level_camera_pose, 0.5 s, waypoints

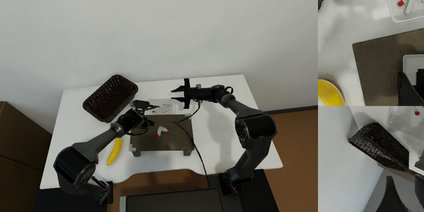R 63 727 512, -81 50 31, -2 50 -86, 29. L -98 799 389, 7 94 35, 98 -1 -18, 14. Camera 924, -1 85 52, 100 2 0
R516682378419550531498550414029 L476700347507594535598499482014

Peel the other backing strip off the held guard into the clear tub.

R516682378419550531498550414030 L475699346507594534598499482000
